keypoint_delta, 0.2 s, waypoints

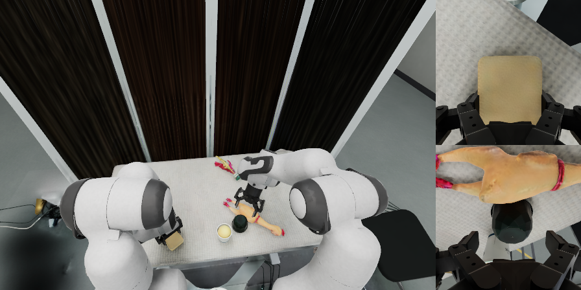R 164 966 508, -28 86 -42, 84 0 -55, 85. L -190 1049 405, 13 98 -15, -75 0 -66, 67. Camera 1071, 2 71 71, 100 -3 0

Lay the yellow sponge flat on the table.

R501498498496500506502500498 L500500500503500503497500497
